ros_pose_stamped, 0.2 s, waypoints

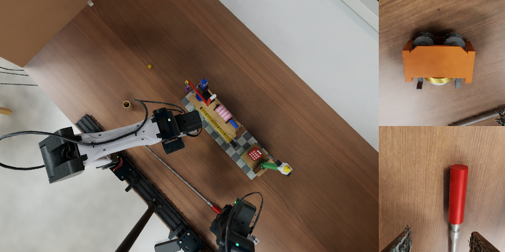R 165 -190 83, 4 2 -100, -100 -9 -4, 39. L 220 147 87, -6 2 -100, -39 -92 1, 83. Camera 236 56 911, 7 8 -99, 72 -69 -1
right_pose: {position: {x: 0.1653, y: -0.1897, z: 0.0833}, orientation: {x: -0.737, y: 0.675, z: -0.010, w: 0.020}}
right_gripper: {position: 0.0389}
left_pose: {position: {x: 0.2197, y: 0.1473, z: 0.0868}, orientation: {x: -0.980, y: 0.197, z: 0.031, w: 0.004}}
left_gripper: {position: 0.0828}

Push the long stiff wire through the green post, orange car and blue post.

right_pose: {position: {x: 0.1532, y: -0.1936, z: 0.0734}, orientation: {x: -0.735, y: 0.678, z: -0.001, w: -0.004}}
right_gripper: {position: 0.0399}
left_pose: {position: {x: 0.2196, y: 0.1476, z: 0.0869}, orientation: {x: -0.980, y: 0.196, z: 0.031, w: 0.004}}
left_gripper: {position: 0.0841}
